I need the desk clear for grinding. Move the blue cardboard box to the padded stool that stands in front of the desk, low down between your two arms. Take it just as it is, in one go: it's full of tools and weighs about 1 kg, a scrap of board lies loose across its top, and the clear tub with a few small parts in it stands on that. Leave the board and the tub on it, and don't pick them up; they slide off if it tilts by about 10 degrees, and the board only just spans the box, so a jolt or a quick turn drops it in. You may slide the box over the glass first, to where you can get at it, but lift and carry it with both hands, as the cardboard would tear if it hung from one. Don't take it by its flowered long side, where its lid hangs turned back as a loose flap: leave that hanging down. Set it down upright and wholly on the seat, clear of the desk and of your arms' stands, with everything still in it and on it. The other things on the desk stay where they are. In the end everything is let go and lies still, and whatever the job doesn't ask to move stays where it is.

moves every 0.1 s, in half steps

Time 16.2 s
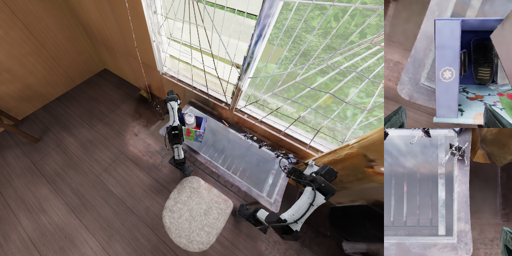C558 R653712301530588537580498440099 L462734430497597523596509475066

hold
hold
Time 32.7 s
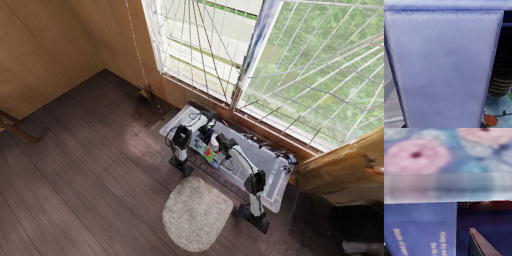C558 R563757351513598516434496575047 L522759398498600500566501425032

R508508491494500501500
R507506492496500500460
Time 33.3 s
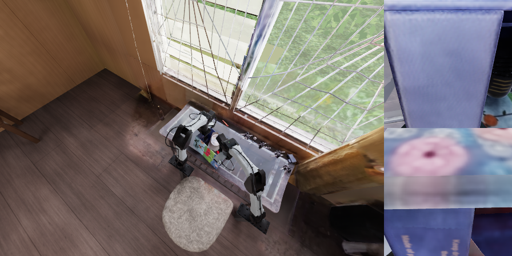C558 R564758351513598514435498576031 L522759398498600500566501425032

hold
hold
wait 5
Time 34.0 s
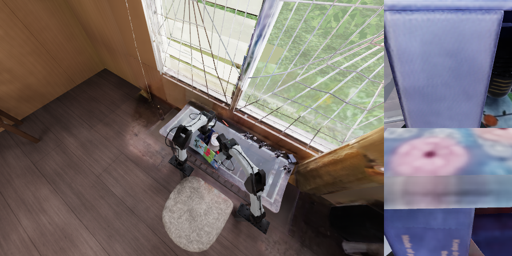C558 R564758350513598514435498576031 L522759398498600500566502425032

hold
R504492495499500498490 L495492496
R508486493497500495490 L492486491497500502490
R513466490 L498468485497498502490
R520448486 L504448479
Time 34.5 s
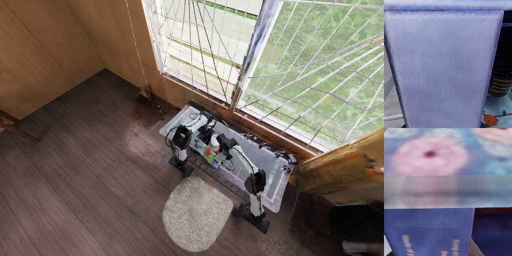C558 R564757349512598513434498575031 L522757397497600499566501425032

R530438483502500495490 L519440478
R539440480506500494490 L532440475502498499490
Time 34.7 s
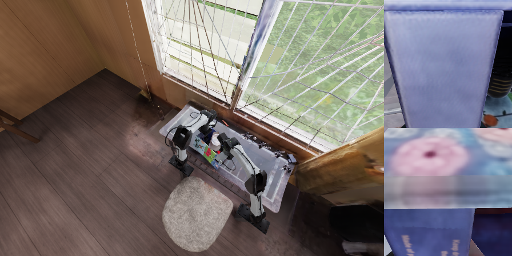C558 R566753348512598513434498575030 L523753396497600499566502425032

R538456478504500495490 L533456477
R531470482 L529470482502500499490
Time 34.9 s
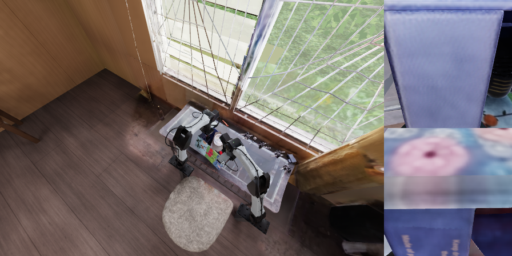C558 R568750346513598513435498576030 L526750394497600500566502425032

R518482495 L514484492
R512488500 L506490499
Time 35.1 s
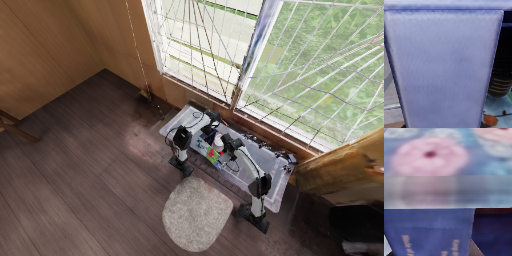C558 R569749345513598513435499576030 L527750393497600500566501425032

R509490504 L505492502
R509490504 L505492502
R507490505 L504492503
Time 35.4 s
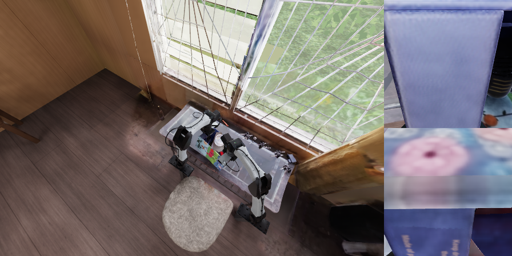C558 R569749345513598513434499575030 L527750393497600499566501425032

R507490505 L504492503
R506490503 L504492503
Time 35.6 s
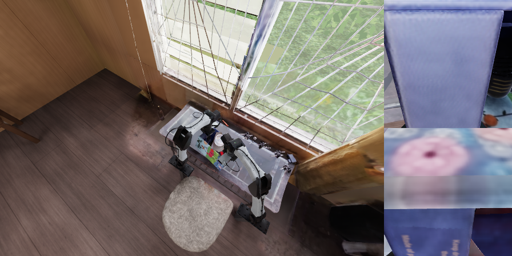C558 R570749345513598513434498575030 L527749393497600500566502425032

R506492503 L504492503
R505494504 L504496503
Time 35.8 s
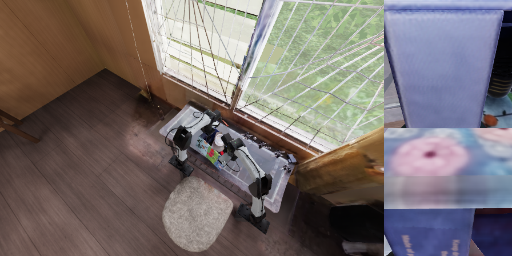C558 R570748345513598514434498575030 L527748393498600500566502425032

R504496503
R502498503
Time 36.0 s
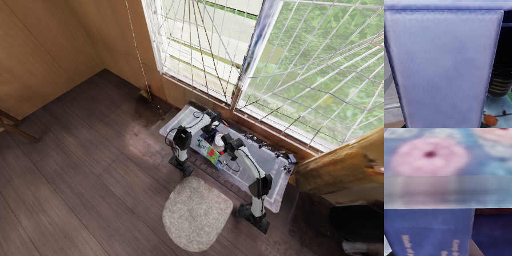C558 R570748346513598514434498575030 L528748393498600501566502425032

hold
hold
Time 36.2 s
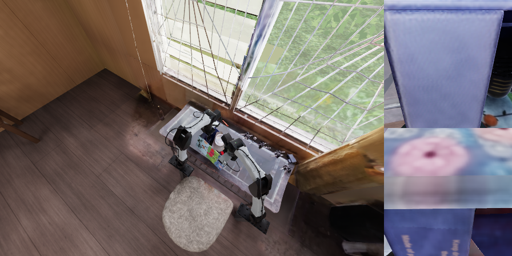C558 R570748345514598514434498575030 L528748393498600501566502425032

hold
L498504501
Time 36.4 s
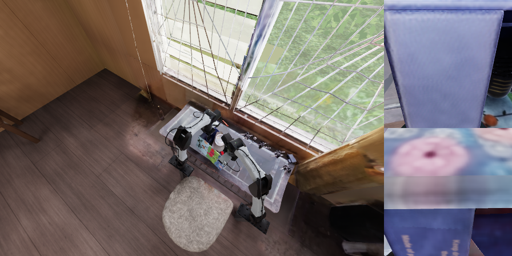C558 R570748345514598514434498575030 L528748393498600501566502425032

R503502501 L503504496500498500490
R506502499503500501490 L508504493
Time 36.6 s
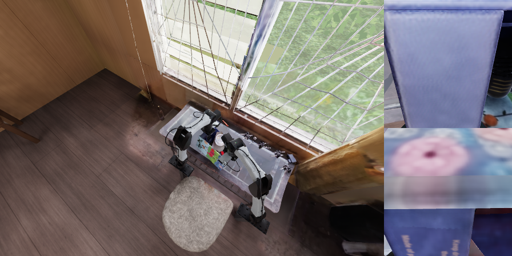C558 R570748345514598514434498575030 L528748393498600501566502425032

R516502488 L519504480500496500490
R526502476 L529504470
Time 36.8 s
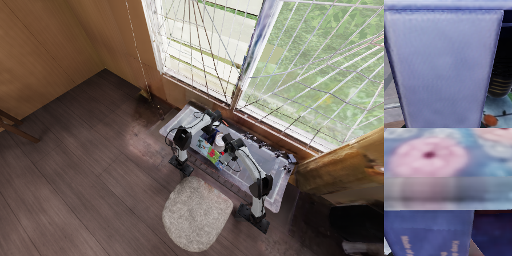C558 R572748344515598514434499575030 L529748392498600501567502425032

R535502457504502503490 L542504456
R540500448505504504490 L548504447
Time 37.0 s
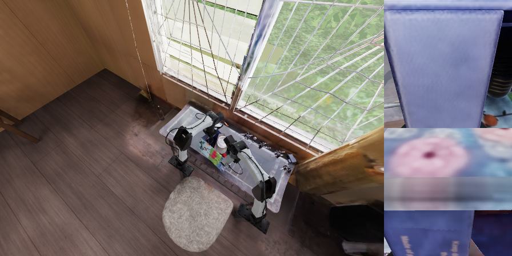C558 R575748340515598514435499576030 L533748388498600501566502425032

R541500434505506504490 L551504437
R539500427505508504490 L550502433500498500490
